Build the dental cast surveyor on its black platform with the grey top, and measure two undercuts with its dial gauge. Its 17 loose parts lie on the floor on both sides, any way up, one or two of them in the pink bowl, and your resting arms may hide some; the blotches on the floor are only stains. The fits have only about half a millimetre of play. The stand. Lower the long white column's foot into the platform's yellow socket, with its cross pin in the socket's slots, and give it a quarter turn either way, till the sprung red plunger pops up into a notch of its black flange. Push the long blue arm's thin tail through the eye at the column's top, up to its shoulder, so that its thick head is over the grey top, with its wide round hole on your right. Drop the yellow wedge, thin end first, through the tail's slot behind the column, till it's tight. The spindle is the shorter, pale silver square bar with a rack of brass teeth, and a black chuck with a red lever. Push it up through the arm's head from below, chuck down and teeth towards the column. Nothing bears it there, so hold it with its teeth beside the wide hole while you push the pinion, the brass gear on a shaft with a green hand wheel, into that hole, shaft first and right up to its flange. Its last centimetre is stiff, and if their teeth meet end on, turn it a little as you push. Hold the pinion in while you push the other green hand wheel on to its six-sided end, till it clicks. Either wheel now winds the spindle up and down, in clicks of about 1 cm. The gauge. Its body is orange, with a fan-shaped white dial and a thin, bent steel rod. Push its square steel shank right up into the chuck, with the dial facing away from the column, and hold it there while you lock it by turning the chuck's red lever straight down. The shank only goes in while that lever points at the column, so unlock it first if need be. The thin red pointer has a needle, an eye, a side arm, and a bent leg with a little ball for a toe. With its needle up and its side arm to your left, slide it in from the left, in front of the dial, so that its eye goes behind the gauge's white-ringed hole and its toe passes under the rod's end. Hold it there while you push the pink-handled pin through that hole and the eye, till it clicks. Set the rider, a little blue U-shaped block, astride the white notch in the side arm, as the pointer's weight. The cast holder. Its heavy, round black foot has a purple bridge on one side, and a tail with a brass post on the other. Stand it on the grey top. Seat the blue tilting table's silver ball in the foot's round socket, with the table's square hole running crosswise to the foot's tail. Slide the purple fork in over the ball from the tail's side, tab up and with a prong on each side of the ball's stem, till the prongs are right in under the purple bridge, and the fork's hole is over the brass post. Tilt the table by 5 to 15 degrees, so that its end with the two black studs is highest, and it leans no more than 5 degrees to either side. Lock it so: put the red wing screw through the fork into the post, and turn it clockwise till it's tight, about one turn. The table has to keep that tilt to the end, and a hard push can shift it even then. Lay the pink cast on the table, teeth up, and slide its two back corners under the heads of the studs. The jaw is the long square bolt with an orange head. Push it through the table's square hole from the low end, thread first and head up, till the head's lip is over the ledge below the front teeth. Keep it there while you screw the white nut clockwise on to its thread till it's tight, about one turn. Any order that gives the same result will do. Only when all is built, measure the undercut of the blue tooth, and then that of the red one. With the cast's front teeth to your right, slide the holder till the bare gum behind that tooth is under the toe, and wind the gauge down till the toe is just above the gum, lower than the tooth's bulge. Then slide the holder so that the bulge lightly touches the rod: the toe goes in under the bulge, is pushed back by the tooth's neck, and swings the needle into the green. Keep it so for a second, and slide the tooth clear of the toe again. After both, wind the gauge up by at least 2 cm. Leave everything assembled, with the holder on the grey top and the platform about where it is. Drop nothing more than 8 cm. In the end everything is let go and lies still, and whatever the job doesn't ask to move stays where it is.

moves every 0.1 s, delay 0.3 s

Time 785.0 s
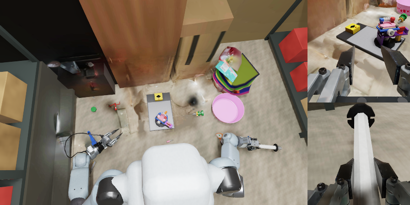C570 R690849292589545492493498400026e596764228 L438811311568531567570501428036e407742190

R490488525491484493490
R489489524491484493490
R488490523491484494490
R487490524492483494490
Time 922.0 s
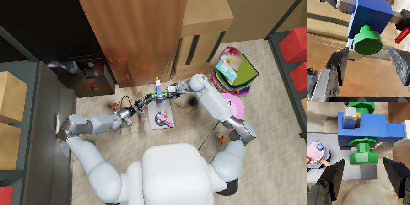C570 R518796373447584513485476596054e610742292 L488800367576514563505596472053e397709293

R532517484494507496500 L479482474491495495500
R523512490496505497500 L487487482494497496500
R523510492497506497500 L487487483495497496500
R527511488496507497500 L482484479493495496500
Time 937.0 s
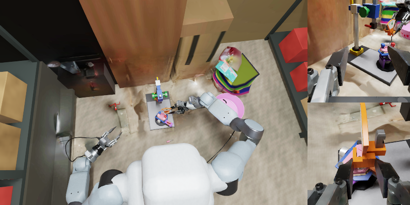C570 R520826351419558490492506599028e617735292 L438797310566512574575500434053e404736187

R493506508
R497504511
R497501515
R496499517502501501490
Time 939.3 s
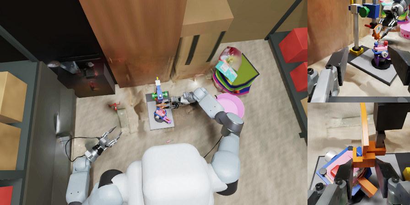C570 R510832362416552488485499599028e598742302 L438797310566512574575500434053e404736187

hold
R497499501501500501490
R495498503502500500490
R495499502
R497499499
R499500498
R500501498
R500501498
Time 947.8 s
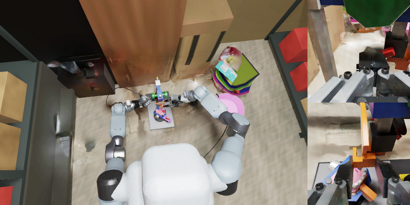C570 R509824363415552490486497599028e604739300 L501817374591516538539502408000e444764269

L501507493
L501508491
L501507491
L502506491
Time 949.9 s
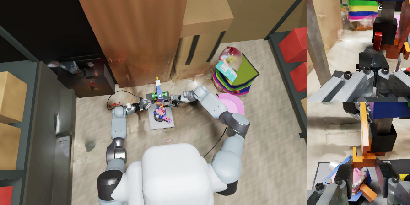C570 R509824363415552490486496599029e604739300 L501821370591516538539502408000e445766266

R501502499 L475495481500498500500
R507499499 L476492481500496500500
R513496499 L477490476500495500500e483505457
R517494500 L476491474501495500500e481503456
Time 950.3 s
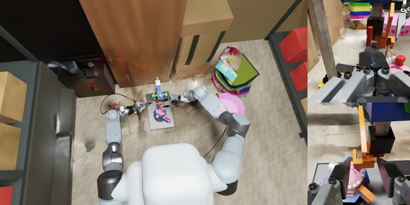C570 R508824363415552491486496599037e605739300 L490819365590516540540501408000e440767258

R519490494500499497500 L478493471500496500500
R519487488501499494500 L479491473500495499500
R519486485501499493500 L476491474500494500500
R510488475501497491500 L475490475500494500500e484494460
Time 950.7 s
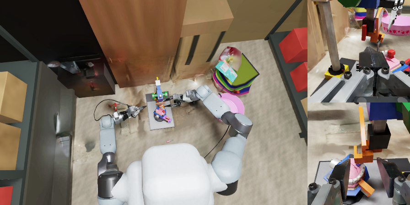C570 R513821363415552491486496599037e608737299 L480815356587515546547502412000e434769243

R504491468502497489500 L475489474501494500500e482492460
R499490464502496489500 L477492472500495500500
R500491463502496488500 L479492472500495499500
R500490464502496488500 L476491474500495500500
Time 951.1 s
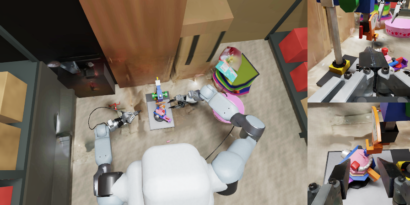C570 R520816357422562491485495599037e619730295 L470811346583514554554502416000e430768228

R501490465502497488500 L475491475500495500500e486486466
R501494465502497488500e510493490 L475490475500494500500e485484466
R501496464502496488500e507496492 L477492472500495500500
R500497465501497489500 L478491473500495499500
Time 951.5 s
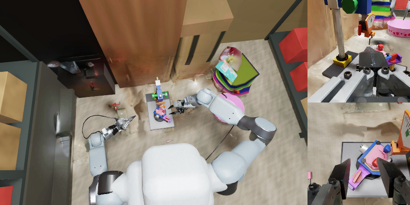C570 R520812345434575491481495598037e627723291 L461807336579513560560501420000e427765214

R501503465501497489500 L476491474500494500500
R502509465502497488500 L476490473500494500500
R503511466501497488500 L476490474500495500500e492481472
R501518469501497489500 L476491475500495500500e491480474
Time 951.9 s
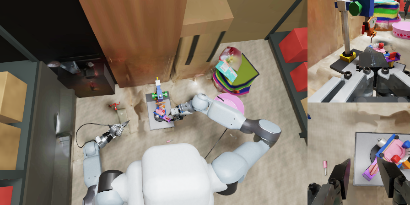C570 R521810332449585492477496597037e630721288 L452803326574512566567501425000e423759201

R500526471501498490500 L476492474500495500500
R501530470501498491500 L477492473500495499500
R502533474500498492500 L486495484499497500500
R502536478499498494500 L496499494
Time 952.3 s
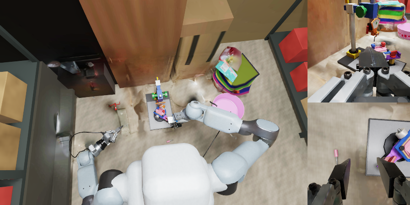C570 R522816322464593494474496597037e628722290 L442799316569512572572501431000e422752191

R503538482500499494500
R505525487499500495500
R504524486499500495500
R504531490501498496500e490513500
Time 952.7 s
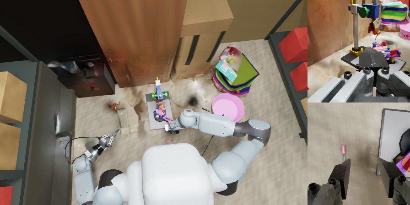C570 R522828314473596495471497596037e624727291 L438797311566512574575501433000e422749185

R505524489500498496500e493514496
R503511490
R502503498
R502502499
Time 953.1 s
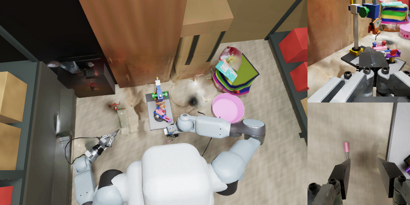C570 R523838310477597495469498595037e621730293 L438797311566512574575500434000e422749185

R502502499
R502502499
R502503498
R502503498
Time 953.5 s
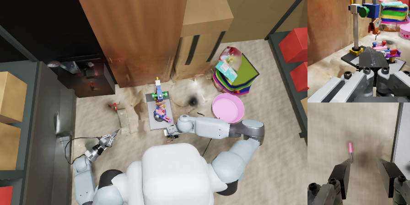C570 R523839309477597494469499595037e620731292 L438797311566512574575500434000e422749185

R502503498
R502502498
R502502498e500504496
R502502498e500505495
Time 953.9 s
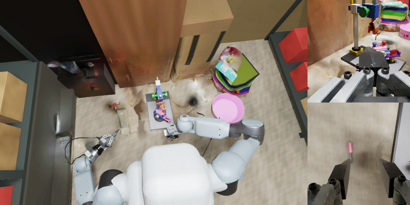C570 R523839309477597494469499595037e620730293 L438797311566512574575500434000e422749185

R502502498e500505495
R502502497
R502502497
R502502498
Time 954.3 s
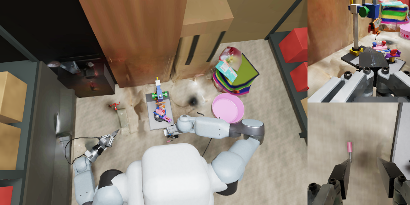C570 R523839309477597494469498595037e620730293 L438797311566512574575500434000e422749185

R502502498
R502503498
R502503498
R502502498
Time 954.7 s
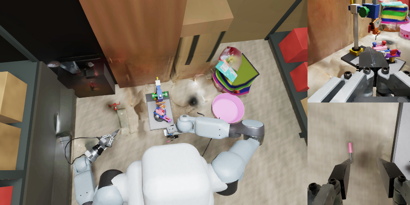C570 R523839309477597494469499595037e620731293 L438797311566512574575500434000e422749185

R503502499e500504496
R503502499e501505495
R502502497
R502503497
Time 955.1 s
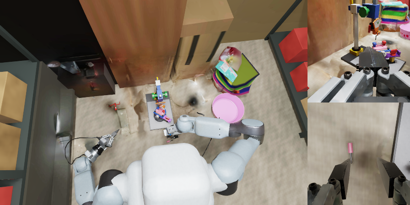C570 R523839309477597494469498595037e620730293 L438797311566512574575500434000e422749185

R502503498
R499504495e498500502
R491507490498499501500e492499510
R483511483498498501500e485497520
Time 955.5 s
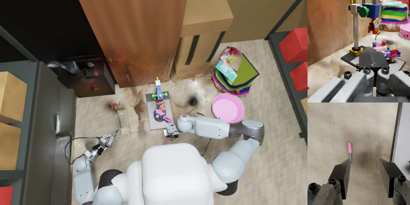C570 R523839309477597494469499595037e620731293 L438797311566512574575500434000e422749185

R483516481498498500500e478493529
R491521481498498497500e473488535
R504524488500499494500e471483536
R516525496503499492500e472480534
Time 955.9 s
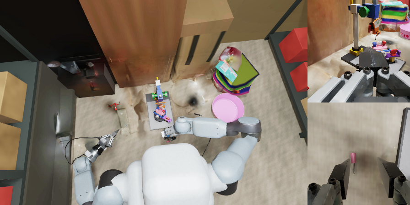C570 R517841305475596492469500595037e616730298 L438797311566512574575500434000e422749185

R527523504504499491500e475479529
R529518509504500491500e480481523
R523512509503500494500e487487514
R512506504502499497500e494495506
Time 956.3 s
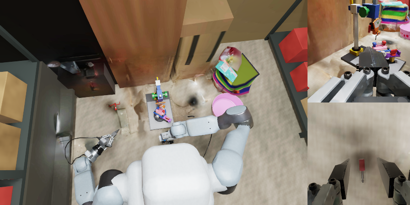C570 R517849301481598492469501595037e605724311 L438797311566512574575500434000e422749185

R506503501
R503502499
R503502499
R503502499
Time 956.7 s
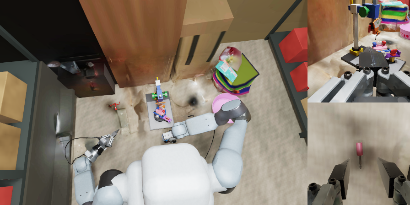C570 R523853303486599496470500595037e601719316 L438797311566512574575500434000e422749185

R502501499
hold
hold
hold
R498512498500500500491
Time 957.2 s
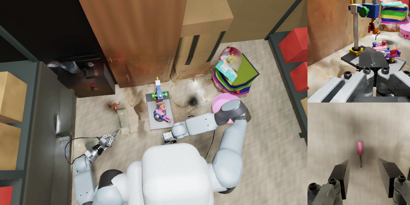C570 R524853303487599496469500595037e600719317 L438797311566512574575500434000e422749185

R496522496500499500491
R496523494499499500493e479508506
R499515496e481501509
R501512501
R501512502
R499511500
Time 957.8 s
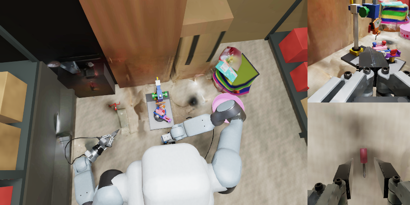C570 R522860301487599495469500595029e595722317 L438797311566512574575500434000e422749185

R499510498e484499507
R499509499e482496509
R501508501
R502505502
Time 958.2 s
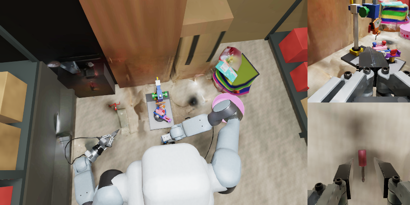C570 R521864301487599495469500595029e592723318 L438797311566512574575500434000e422749185

R500504500
R499504499e487496506
R500504499e485495507
R501502502
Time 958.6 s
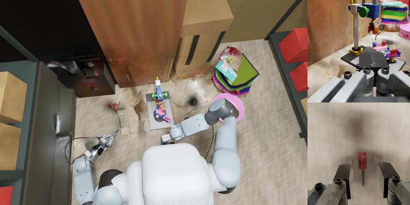C570 R521867302487599496468500595029e587723320 L438797311566512574575500434000e422749185

R502502502
hold
hold
hold
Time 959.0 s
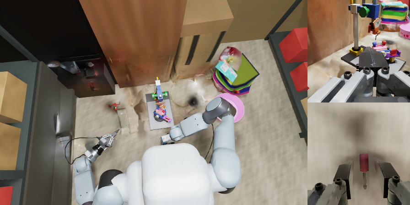C570 R521868301487599496468500595029e584722322 L438797311566512574575500434000e422749185

hold
R500500499500500500472
R500500499500500500472
R500500499500500500482
R500500499500500500490
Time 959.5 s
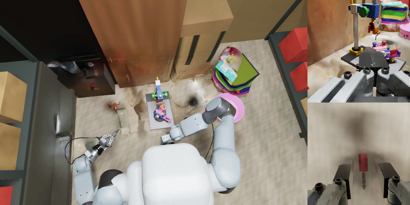C570 R521868302487599496468500595024e584722322 L438797311566512574575500434000e422749185

R500500499500500500490
R500500498500500500490
hold
hold
hold
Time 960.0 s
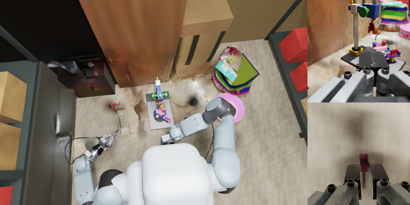C570 R521868302487599496468499595011e584722322 L438797311566512574575500434000e422749185

hold
R500487500 L496511509497495501530
R500475500 L491523519493489502530
R499476503 L495518516494491501523
R502474504500501502490e502473510 L497515515495493500506
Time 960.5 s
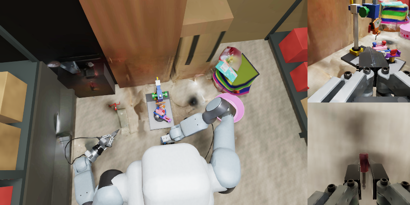C570 R521867301487599496468500595011e584721322 L437798311565513575576500435003e422749185

R507468504500502503490e507465510 L494519518494491501500
R510467506501501503490 L495519518494491501500
R517471506501503506490 L496518517494492501500e503504504
R523474508502505509490 L495518518494491501500e502505505
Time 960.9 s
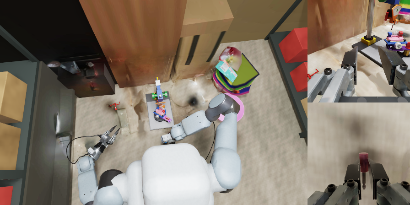C570 R522857301486599496470500595011e587713324 L434807318554522581584496446028e426751186

R530476509502507509490e541470487 L496520517494491501500
R517485504501504505490e520480494 L499511511497495501500
R517485506501503505490 L498510512496495501500
R520479508501505509490 L494517515494492501500
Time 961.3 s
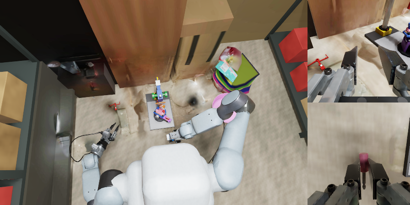C570 R529846304475597499475495597011e599702323 L431815325541532585591493459028e428753187

R531477510501507509490 L496518518494491501500
R529476509502507510490 L496521519494491501500
R528475510502508511490 L495521521493490501500
R525479508501507509490 L495519519494491501500e502508514
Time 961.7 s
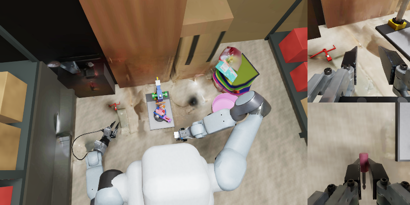C570 R537839306465594502482491598011e612693316 L429822330532539586595492469028e431756190

R524479509502507510490 L495520520494491501500e500508516
R524476511503508512490 L493526520492490502500
R522483509502507509490 L497519517494492501500
R520483510502507509490 L497519518494491501500
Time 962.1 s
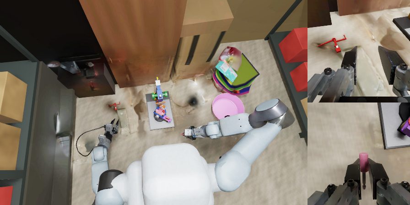C570 R547830310452587508493487599011e628686303 L426830338518548586598492484028e434760195

R521478512502508512490 L492525521492489502500e504511525
R521485510501507509490 L498518519494492500500e498508522
R518486511502507509490 L497519518494493501500
R516481511503508512490e514504464 L493526520492489502500
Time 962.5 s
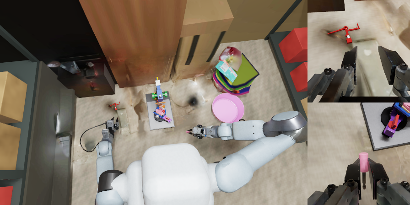C570 R554821312439578516506485599011e638682288 L422840345504558581600494499028e437764203

R516488508502506508490 L498519518494492501500
R513489509502506508490 L498518519494492501500e505507529
R511483511503507512490 L490525519492489502500e506507536
R512489507502507509490 L498520519494492501500
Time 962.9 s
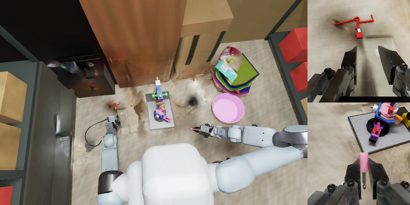C570 R561815316430567524518484597011e645683275 L420849352492566575599497513028e440768213

R512490507501507509490 L502509510498497500500
R510484510502509513490 L501503502
R509493506502506508490e502507493
R506495504501505508490e503514486
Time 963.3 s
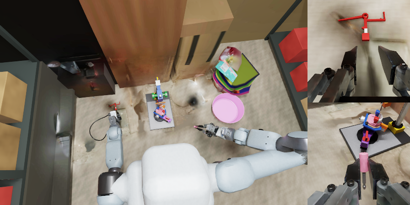C570 R564809319424556533529485594011e646684269 L418856359482572568597501525028e443771224

R504489508502508512490 Le492499500
R505494506502506508490 Le492499500
R503493505500507507490
R502495504500504506490
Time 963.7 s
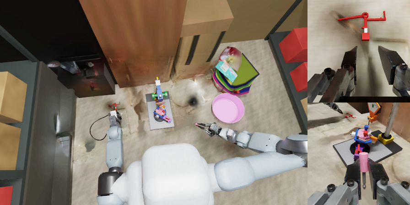C570 R566804322420543541540489591011e647688266 L418856359482572567597501525028e443771225

R501498499503500505490e502518475
R503497503504503508490e500533454
R503495503504505510490e498543441
R508495503503506509490e497537443
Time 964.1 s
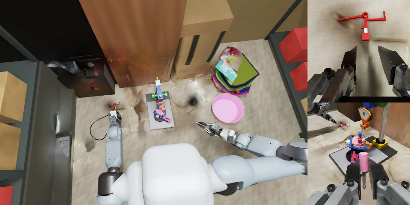C570 R566802323420537546547492588011e648692259 L418856359482572567597501525028e441771225

R518494505503510509490e495535438
R525493506503512510490e492535435
R526492506502513510490e489535437
R523494506502511508490e488527450
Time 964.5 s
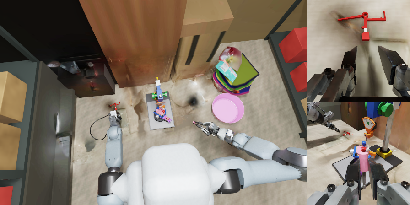C570 R560801324416529546546494588011e648701251 L418856359482572567597501525028e441771225

R514498504501506503490
R504498504
R501499502
hold
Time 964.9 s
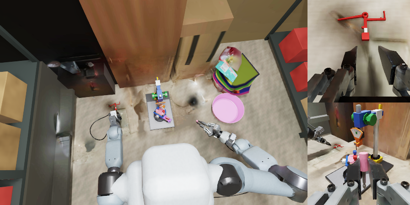C570 R566799325420518557558499582011e645712234 L418856359482572567597501525028e441771225

hold
L498508508
L496514515500500499500
L496515517
L496510511
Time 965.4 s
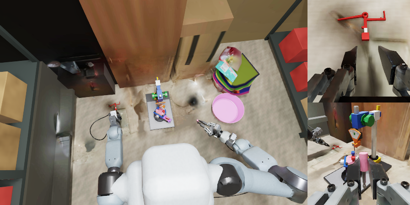C570 R566799326420518557558499581011e644712233 L418857360482572567597501525028e441771226

L498509508
L498508507
L499507508
L499506507
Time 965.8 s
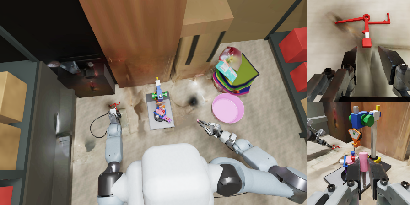C570 R566799326420518557558499581011e644713233 L416862365483572567597500525028e440771233

L500505506
L499505506
L500503504
L500502503
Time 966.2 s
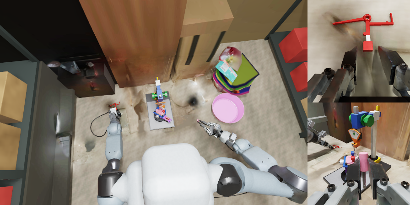C570 R566798326420518557558499581011e644713233 L415865367483572567597500525028e440771237

L500502503
L500502503e505501505
L500501503e506501504
L500501502
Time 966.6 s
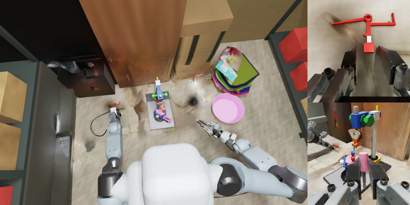C570 R566798326420518557558499581011e644713233 L415866369483572567597500525028e440771239

L499499502
L499499501
hold
L499499501500500500471
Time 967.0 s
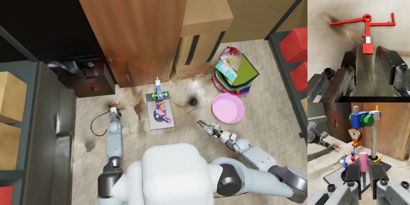C570 R566798326420518557558499581011e644713233 L415867369483572567597500525028e442771240

L500499501500500500471
L500499501500500500482
L499499501500500500487
L499499501500500500487
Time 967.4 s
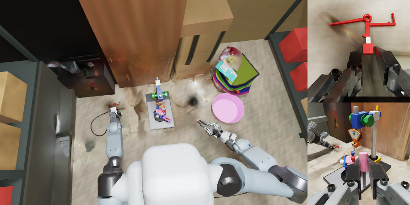C570 R566798326420518557558499581011e644713233 L415867369483572567597500525016e442771240

L499499501500500500487
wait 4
R485499502503498498490 L500490500
R470499503505496495490 L500480500
R462495506506495495490 L499474500
R475495504504496498490e490519486 L498483499
R475496504504497498490e488522484 L503483499502502503490
